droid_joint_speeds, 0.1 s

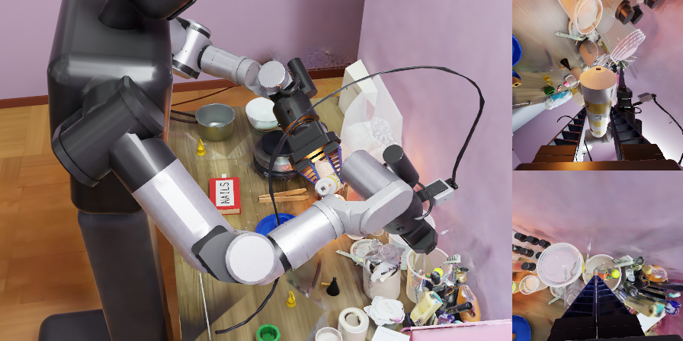R joints -44 -38 17 -84 -43 71 -85, 560 -216 155, 57 21 -80, 34 -94 -1, 4. L joints -31 37 -35 -96 94 38 7, 406 -55 192, 29 -87 -39, 81 2 58, 40. Camera 104 -983 1110, 11 73 -67, 99 -14 0

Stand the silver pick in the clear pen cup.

[0.00, 0.03, 0.01, 0.06, 0.02, -0.06, -0.03, 1.00, 0.00, 0.00, 0.00, 0.00, 0.00, 0.00, 0.00, 1.00]
